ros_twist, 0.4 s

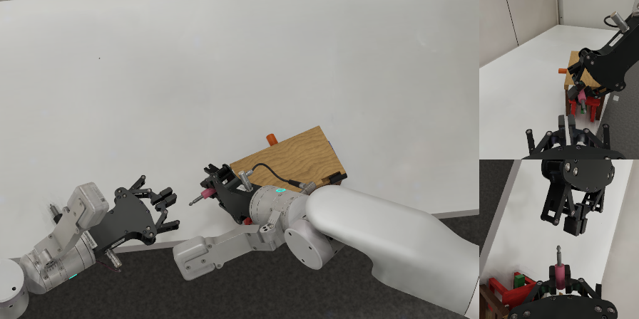R 542 89 127, 51 50 -70, 63 34 70, 10. L 531 155 136, 49 -84 -24, -86 -51 1, 4. Camera 193 89 1060, 38 -5 -92, -12 -99 0

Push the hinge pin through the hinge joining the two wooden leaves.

right_twist: {linear: {x: -0.033, y: -0.126, z: 0.043}, angular: {x: 0.00, y: -0.02, z: -0.06}}
right_gripper: {position: 0.000}
left_twist: {linear: {x: 0.009, y: -0.083, z: 0.037}, angular: {x: 0.25, y: 0.11, z: 0.03}}
left_gripper: {position: 0.004}
